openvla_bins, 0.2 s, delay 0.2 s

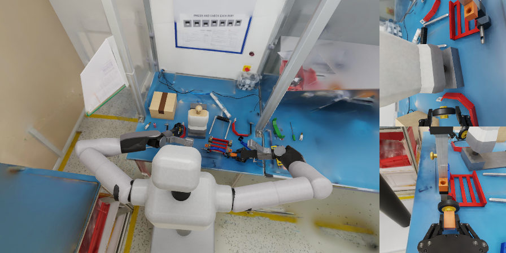R 264 169 1242, -84 11 53, 23 -82 53, 22. L -57 21 1267, 40 -20 89, -15 95 27, 49. Camera 1173, 1 -52 -85

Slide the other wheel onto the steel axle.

128 128 128 128 128 128 0 147 151 125 110 143 135 23
